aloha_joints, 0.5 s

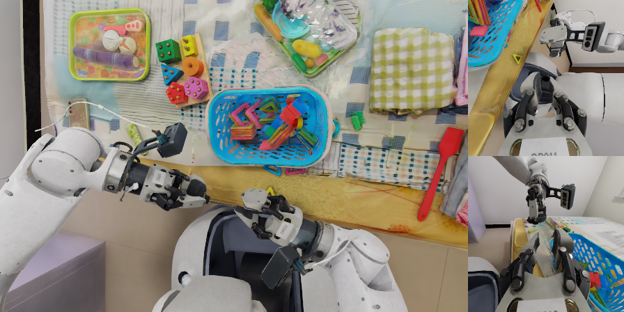R joints -102 -72 70 -68 -114 -27 -62, 310 -29 209, 46 86 24, 85 -50 17, 25. L joints 57 -64 -31 -62 -13 -40 -73, 318 48 217, -37 -80 -47, -49 -26 83, 15. Camera 454 -177 701, -10 31 -95, -3 -95 -31
[0.992, -1.121, -0.546, -1.080, -0.222, -0.693, -1.266, 0.12, -1.773, -1.259, 1.220, -1.186, -1.996, -0.467, -1.076, 0.20]

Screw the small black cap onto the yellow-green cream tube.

[0.962, -1.115, -0.498, -1.019, -0.369, -0.701, -1.263, 0.00, -1.642, -1.307, 1.137, -1.037, -2.059, -0.436, -1.195, 0.19]
